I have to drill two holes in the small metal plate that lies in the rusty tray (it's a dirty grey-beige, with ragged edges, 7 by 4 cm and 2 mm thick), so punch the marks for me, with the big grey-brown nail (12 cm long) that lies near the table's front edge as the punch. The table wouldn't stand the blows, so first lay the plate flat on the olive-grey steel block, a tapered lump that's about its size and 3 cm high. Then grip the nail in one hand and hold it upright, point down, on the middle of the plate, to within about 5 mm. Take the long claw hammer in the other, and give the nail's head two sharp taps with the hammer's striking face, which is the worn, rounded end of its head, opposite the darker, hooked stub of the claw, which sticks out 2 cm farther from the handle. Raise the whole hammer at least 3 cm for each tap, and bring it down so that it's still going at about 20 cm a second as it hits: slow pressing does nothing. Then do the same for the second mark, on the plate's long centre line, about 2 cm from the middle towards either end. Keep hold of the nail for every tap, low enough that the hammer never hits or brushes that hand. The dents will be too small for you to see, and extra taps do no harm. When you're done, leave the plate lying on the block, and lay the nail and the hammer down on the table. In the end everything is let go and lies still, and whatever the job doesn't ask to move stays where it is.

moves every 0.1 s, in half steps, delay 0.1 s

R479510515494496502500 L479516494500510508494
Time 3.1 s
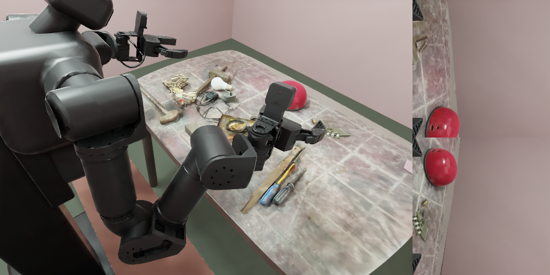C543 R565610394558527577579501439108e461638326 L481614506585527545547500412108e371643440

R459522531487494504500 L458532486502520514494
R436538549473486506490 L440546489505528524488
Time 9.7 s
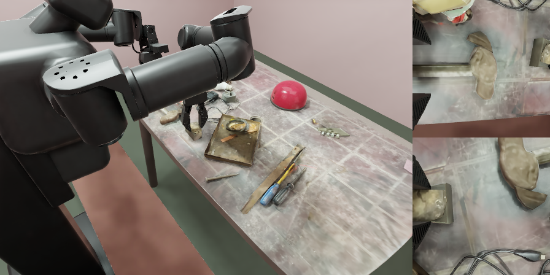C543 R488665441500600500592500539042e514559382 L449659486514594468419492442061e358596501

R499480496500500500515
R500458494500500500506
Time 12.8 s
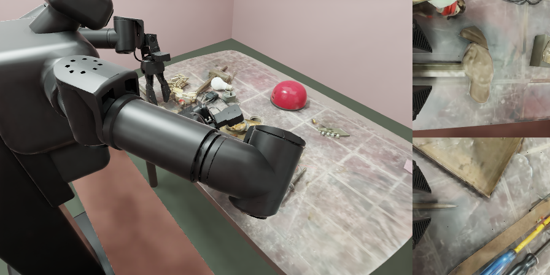C543 R515666388537593510525501403031e520575311 L451665482515594468420492441042e359600499

R498528501 L499530498500500500490
R498520501 L497522497498500501492
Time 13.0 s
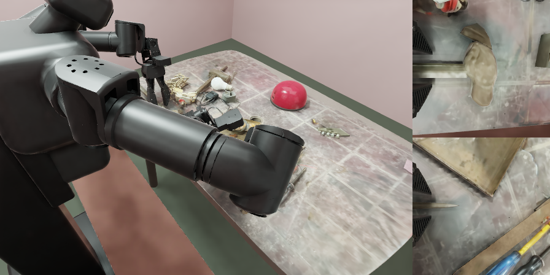C543 R515670388536593509525500403026e521577313 L451670482514594468420492441036e359602499

R500510500500500500487 L498512499500500500465
R500506500500500500487 L499504496500502500469
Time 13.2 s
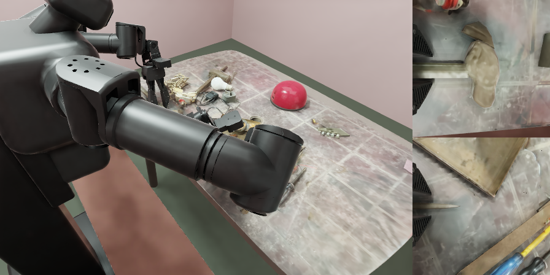C543 R515672388537593510525500403026e521577314 L451671482514594468420492441031e359602498

R498506499500500500478 L496498495498502501479
R496502499501500502483 L496492495498500501482
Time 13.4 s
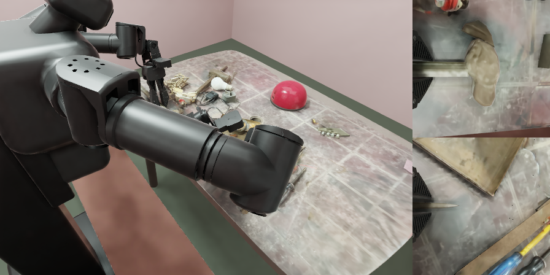C543 R516671388537592510525500403014e521577314 L451671482514594468420492441019e359602498

R498476499499500502491e501480498 L497476497498500501481
R501452502499500502491e501470491 L501458498500502500481
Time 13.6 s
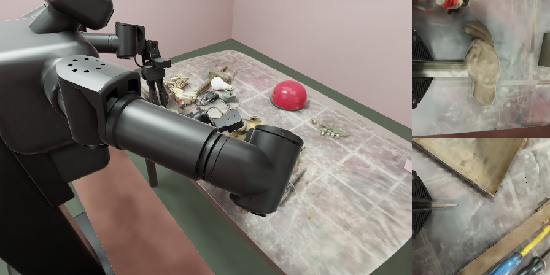C543 R515671388536593509525500403011e521577313 L450671481513594468420491441019e359602498

R505408530502500499491 L511436501505502494490
R501380552 L513424500505504490490
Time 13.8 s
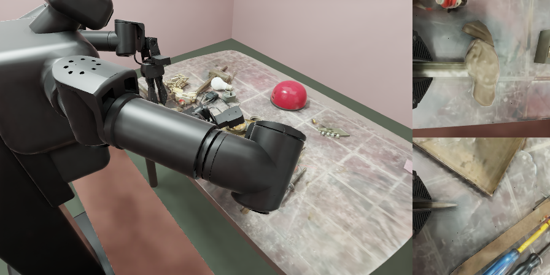C543 R515665388535593508524499403011e521573313 L450667481513594468420491441019e359600499

R495394571527516506491 L516420499511508482490
R487422573548532514491 L520422498516512476490
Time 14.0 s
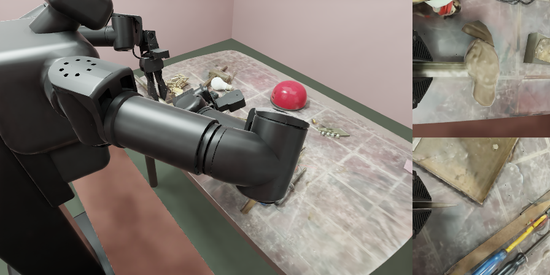C543 R514654394534593510522503402011e522570314 L451660481516594470419495442019e358598500

R481452554549538525491 L517434495514512479490
R475466549547536530491 L515448493510510484490
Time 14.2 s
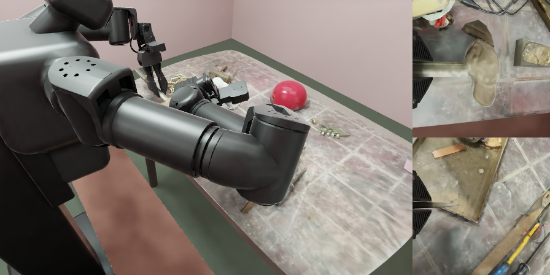C543 R513647401530593523508522403011e521569312 L453652481522594474417505445019e356595501

R478476544544538533491 L511464496507506489490
R478480544540538536491 L511472496504504493490
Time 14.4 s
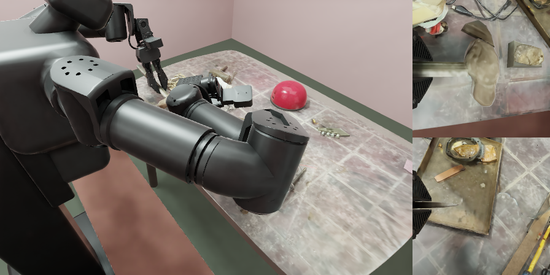C543 R511644406523591535492538408011e520571309 L454648480526594476415510447019e355593501

R477484542539536538491 L508484498
R478484544539534538491e479530467 L506490500
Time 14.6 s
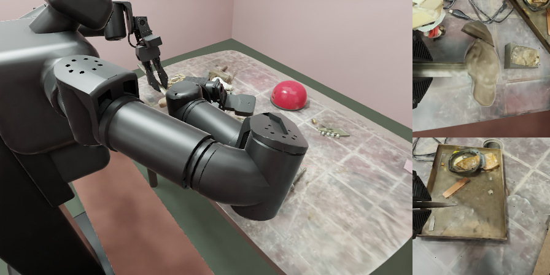C543 R509643409518589543478546414011e519572308 L455647480527593477415511448019e355592501

R479488540536534543491e462576457 L504492501
R477494541534532548491 L502492501
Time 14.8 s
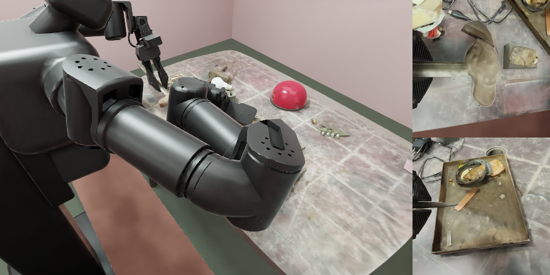C543 R506641415510583555458554427011e517576304 L455646480527593477415512448019e355592501

R474502544537534558491e405668458 L502494501
R471506549541542571491e370702465 L502494501
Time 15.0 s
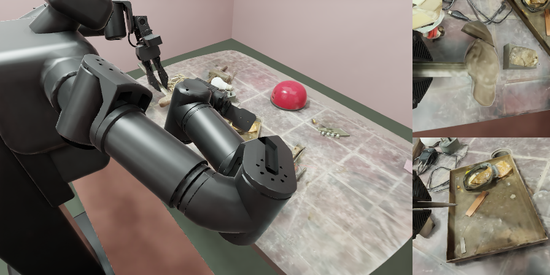C543 R504640418507580560451555432011e515581303 L455646480527593476415512448019e355592501

R474512546540546584491e334720478 L502496499
R482516543541552592491e303720492
